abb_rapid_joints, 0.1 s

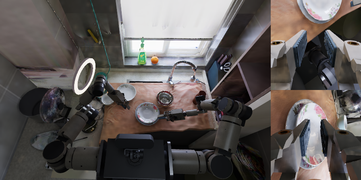R joints 17 70 97 86 -122 -59 -44, 331 -179 102, 2 88 -47, 33 44 84, 14. L joints -161 -108 130 -83 -71 114 -65, 350 73 234, -17 -43 -88, -31 -83 47, 25. Camera -86 -21 1238, 50 3 -87, 3 -100 -2
T_ROB_R: MoveAbsJ [17.0,70.3,97.5,85.6,-121.9,-58.8,-43.9], vmax, fine, tool0;
T_ROB_R: g_MoveTo 14.4;
T_ROB_L: MoveAbsJ [-161.0,-107.7,130.0,-82.9,-70.6,114.2,-65.0], vmax, fine, tool0;
T_ROB_L: g_MoveTo 25.0;

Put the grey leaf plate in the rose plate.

T_ROB_R: MoveAbsJ [19.7,70.4,97.1,86.5,-122.5,-59.1,-41.9], vmax, fine, tool0;
T_ROB_R: g_MoveTo 12.7;
T_ROB_L: g_MoveTo 26.2;
